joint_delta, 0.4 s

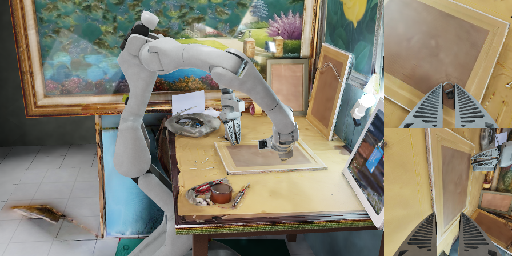R joints 36 -56 -150 -88 -37 28 -28, 393 -125 112, 27 77 -58, 1 60 80, 55. L joints 38 69 44 -134 -40 76 -32, 261 183 48, 13 -26 -96, -89 -45 0, 25. Base. Camera -173 -1702 823, 11 93 -34, 99 -12 0

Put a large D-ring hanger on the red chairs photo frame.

R500500500500500500500501 L503500507506502492503496 B500500500
